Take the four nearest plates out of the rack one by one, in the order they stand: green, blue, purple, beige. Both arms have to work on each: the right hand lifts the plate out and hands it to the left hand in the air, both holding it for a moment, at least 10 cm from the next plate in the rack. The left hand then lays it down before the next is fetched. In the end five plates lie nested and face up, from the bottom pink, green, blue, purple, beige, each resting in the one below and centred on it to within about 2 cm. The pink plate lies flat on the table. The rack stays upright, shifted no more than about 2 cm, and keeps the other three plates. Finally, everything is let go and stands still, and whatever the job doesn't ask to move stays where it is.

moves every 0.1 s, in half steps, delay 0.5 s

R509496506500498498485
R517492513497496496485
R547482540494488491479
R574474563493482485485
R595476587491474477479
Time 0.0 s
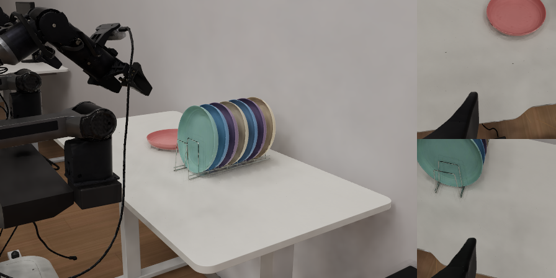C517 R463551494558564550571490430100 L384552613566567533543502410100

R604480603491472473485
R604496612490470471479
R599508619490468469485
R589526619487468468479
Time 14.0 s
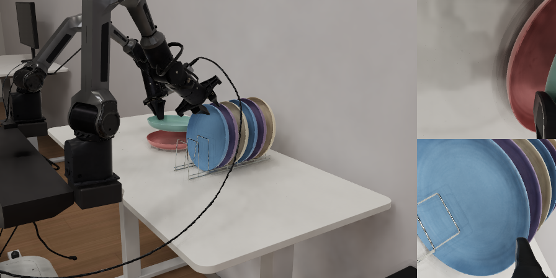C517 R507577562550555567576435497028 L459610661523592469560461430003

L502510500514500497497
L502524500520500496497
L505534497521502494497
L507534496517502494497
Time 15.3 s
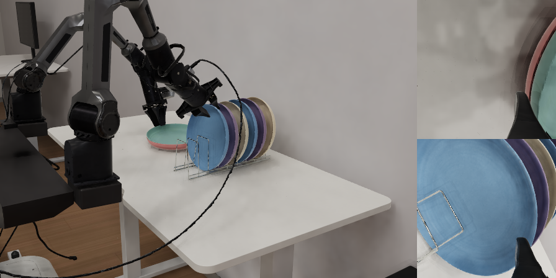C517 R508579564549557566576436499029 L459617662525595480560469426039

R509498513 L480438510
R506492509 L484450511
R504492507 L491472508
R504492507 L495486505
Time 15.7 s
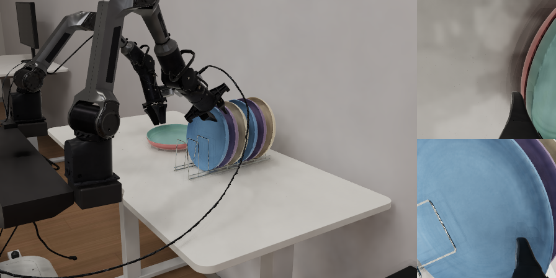C517 R513585571548559565576435502029 L459612661525595479559468426040

R504492507 L496494503
R504490507 L498496502
R503492505 L498496502
R501496504 L498496502
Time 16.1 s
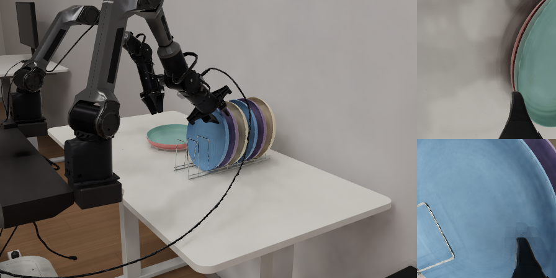C517 R514586572548559565576435502029 L456604663525595479559468426040

L498496502
hold
hold
hold
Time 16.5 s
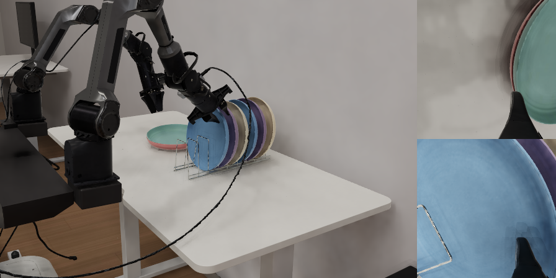C517 R514585572548558565576435502029 L456603663525595479559468426040

hold
R500498500500500500471
R502498500500500500471
R502500500500500500485
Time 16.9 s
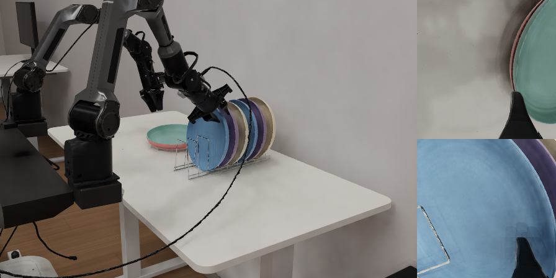C517 R514585572549558565576435502029 L456603663525595480559468425040

R500500498500500500495
R500500500500500500496
hold
hold
hold
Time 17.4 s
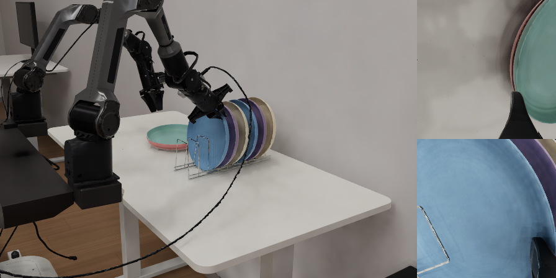C517 R514585572549558565576435502005 L456603663525595479559468425040

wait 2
R500492500 L497492495502502498500
R500484500 L496482489501502496500
R500456502502500498496 L487450468504504487500
R505428503 L484420450506508480500
R510398508505500495496 L480394433509510472494
R512384510507500496496 L481380424512512467494
R510382510506500499496 L481376418517514462495
R510380508506502501496 L483374414520514459500
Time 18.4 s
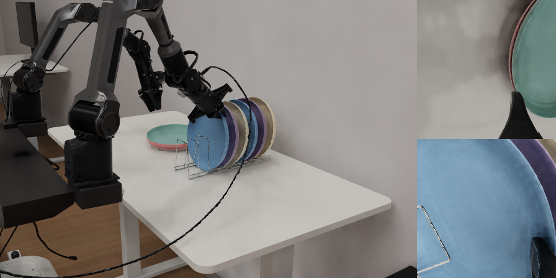C517 R514584572548559565576435503005 L454601661525595479558468425040

R495378524508498500496 L483374414523514454500
R477378537511494502496 L481374416525516452500
R440398557512494520496 L482378420527516452500
R404418572514496538496 L482380422529516449500
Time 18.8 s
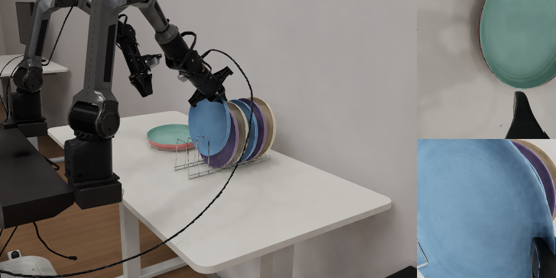C517 R515569574548558566575434504004 L448581650539591484549465420034

R387446568510508559496 L486396431526514456500
R387466557504518571496 L489410443521514461500
R396486543496526572496 L496440462513510473500
R405500533490530571496 L501462475509506482500
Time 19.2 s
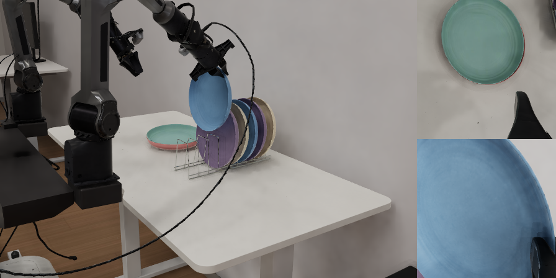C517 R514553578547556568575434503004 L444562638558581492536466413033

R421504524487530560496 L505482487504504491500
R434502517487528549496 L507490493
R455500511492522532496 L507494495
R473498506494516522496 L507494495
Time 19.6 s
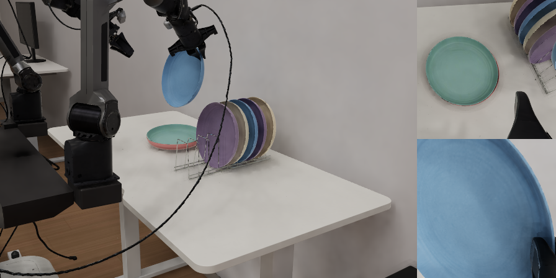C517 R494544591529567568593465496004 L440544627576565498520473406033

R486496503498508511496 L507494495
R494494501 L505494497
R496492503 L505496497
R497490505 L504496499
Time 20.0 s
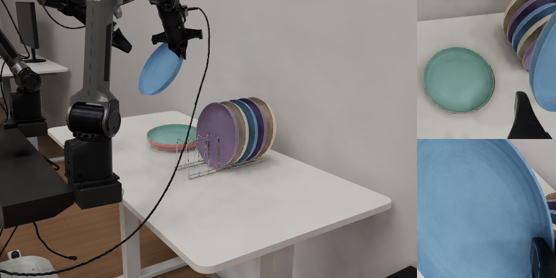C517 R483545594517579559598492482004 L440543626577563498519474405033

R496490503
R496492503
R498496500
hold
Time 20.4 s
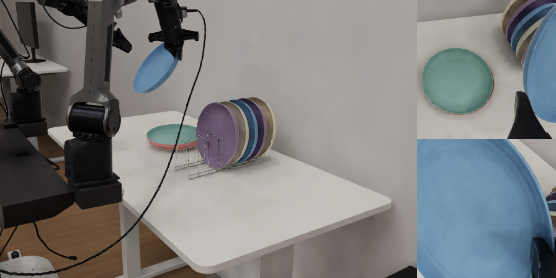C517 R481546594516581556598495480004 L441542625578563498518474405033

hold
hold
L515512501500500498500
L527522503499502496500
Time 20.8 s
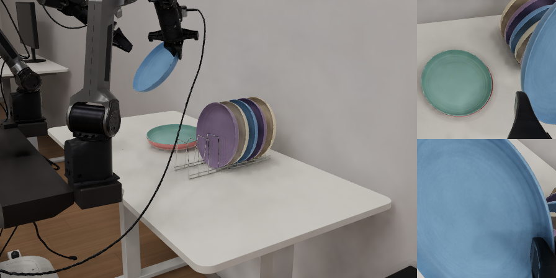C517 R481545594516581557598496479004 L441542625578562497517474405033

L547540501499504494500
L559556500497506495500
L559556498
L551548498
L534534497
L520524496
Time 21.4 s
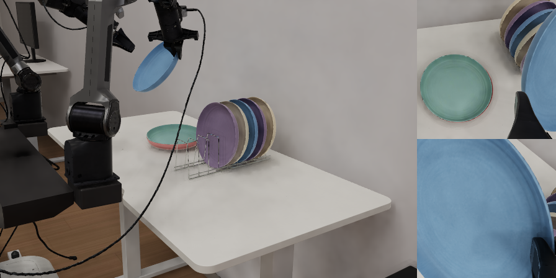C517 R481545594516581557598496479004 L445544626580560497516474405033

L507514496
L504510497
L499510496498502502467
L499510496498502502467
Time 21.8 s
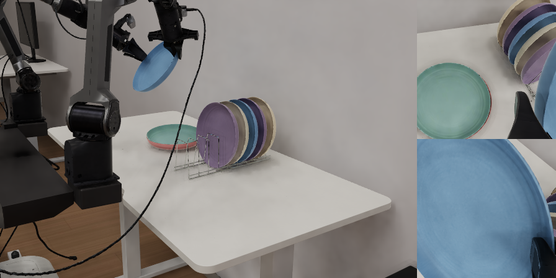C517 R481545594516581557598496479004 L454551626581558495514473405033

L499508496498502502483
L500508498
L500508498494498501500
L500506498494498501500
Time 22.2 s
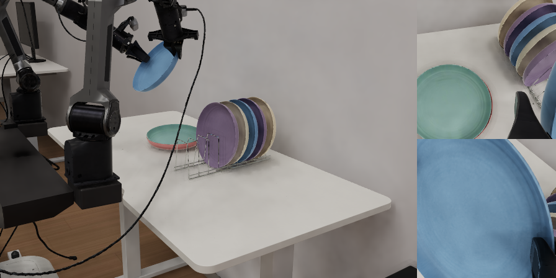C517 R481545594516581557598496479004 L455552626581558495514473405025

L498506498
L498506498
L498506500
L498504500
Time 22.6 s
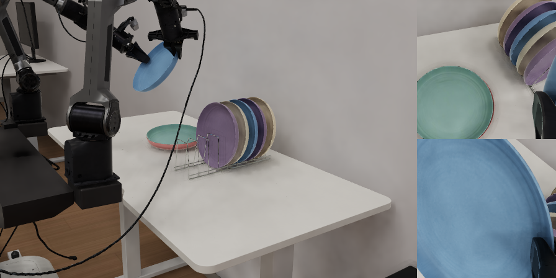C517 R481545594516581557598496479004 L455552625581558495512475404005

hold
hold
hold
R500494500502500500526
R499490496502500500526
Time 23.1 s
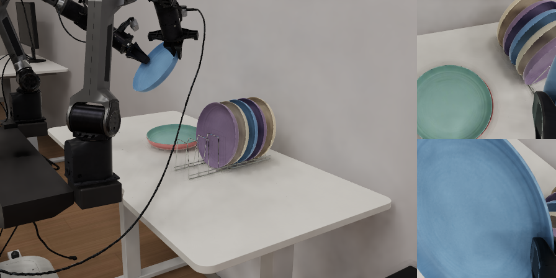C517 R481545594516581557598496479004 L455552625581558494512474404005

R496480482500500498518 L502494502
R494476471 L502488502510504498497
R498478451495498497500 L502488502510504498497
R505486436495498493500 L502488502509504496497
R531524429494492481500 L504496509504502501497
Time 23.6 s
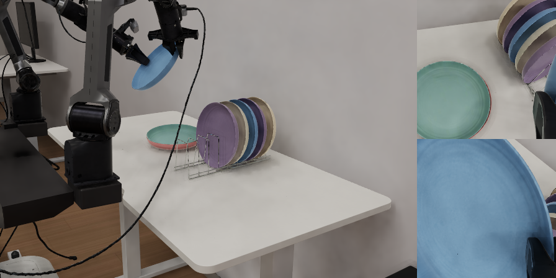C517 R481543594516579559598496478027 L454554625580559494515470406004

R555556428496490470500 L505506515499500504497
R575590438498486460500 L507538537486494519497
R585608446498484451500 L509572555472490532497
R589618454498482447500 L511602573462488544497
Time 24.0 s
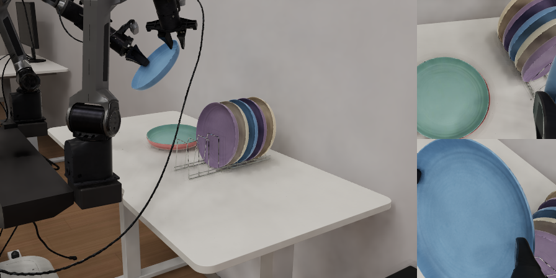C517 R480536590518577562598494479029 L454554625580560494515470406003

R589618456495482446500 L510616582455488552497
R586616460491484445500 L511626584456488556497
R583620465489488447500 L506630580459488559497
R569610470487490458500 L503634577465490560497
